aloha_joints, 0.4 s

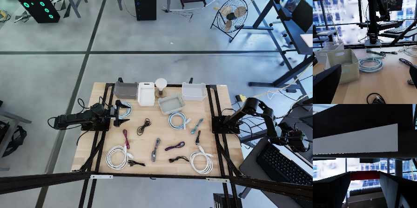R joints 150 88 42 20 -46 -18, -100 -858 183, 28 -91 -31, 96 29 1, 50. L joints 12 2 1 0 8 5, 20 215 195, 4 -100 -3, -100 -4 -9, 80. Camera -301 17 1027, 43 1 -90, 2 -100 -1
[0.207, 0.032, 0.015, 0.005, 0.146, 0.091, 1.00, 2.619, 1.528, 0.730, 0.346, -0.796, -0.319, 0.63]

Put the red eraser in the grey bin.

[0.207, 0.032, 0.015, 0.005, 0.146, 0.091, 1.00, 2.596, 1.511, 0.737, 0.311, -0.815, -0.344, 0.12]
